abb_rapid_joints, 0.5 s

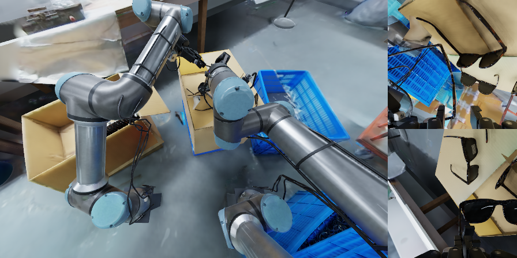R joints 108 -103 122 -173 -105 -53, 506 -73 790, 91 3 -42, -38 49 -79, 6. L joints 70 -43 33 -34 -154 -252, 602 -33 735, -60 -74 -30, 76 -43 -48, 35. Camera 69 -3 1108, 45 1 -89, 1 -100 0
T_ROB_R: MoveAbsJ [108.0,-102.9,121.8,-173.4,-104.7,-53.1], vmax, fine, tool0;
T_ROB_R: g_MoveTo 5.9;
T_ROB_L: MoveAbsJ [69.7,-43.4,32.8,-34.1,-154.2,-252.0], vmax, fine, tool0;
T_ROB_L: g_MoveTo 34.5;

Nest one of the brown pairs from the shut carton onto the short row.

T_ROB_R: g_MoveTo 0.0;
T_ROB_L: MoveAbsJ [66.6,-50.8,49.2,-48.1,-157.2,-259.6], vmax, fine, tool0;
